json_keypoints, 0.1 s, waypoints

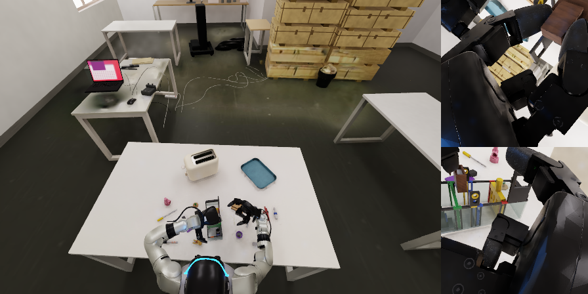R 295 -106 165, -50 86 6, 85 47 23, 88, tips -2 31 132, -4 134 128, -40 44 61. L 274 8 120, 26 6 -96, -18 98 1, 18, tips -2 -74 129, -2 -98 132, -41 -42 56. Camera -64 -54 1088, 67 3 -74, 4 -100 0
{"right": {"points": [355.4, -209.9, 157.5, 249.6, -131.8, 152.3, 341.3, -80.6, 177.6], "thumb": [-2.4, 31.1, 131.6], "index": [-4.4, 134.2, 127.7], "middle": [-40.1, 44.5, 60.9]}, "left": {"points": [243.0, 1.2, 235.3, 270.9, 27.1, 119.9, 277.7, -10.8, 119.5], "thumb": [-1.7, -74.5, 129.3], "index": [-2.1, -98.0, 132.0], "middle": [-40.8, -41.9, 55.8]}}

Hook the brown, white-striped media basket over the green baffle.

{"right": {"points": [356.1, -210.1, 157.2, 247.8, -133.4, 151.1, 344.5, -79.3, 177.4], "thumb": [-2.2, 32.1, 131.8], "index": [-4.3, 133.8, 127.7]}, "left": {"points": [242.8, 0.9, 224.4, 271.4, 17.4, 108.6, 274.8, -2.3, 108.3], "index": [-2.1, -98.2, 132.1]}}
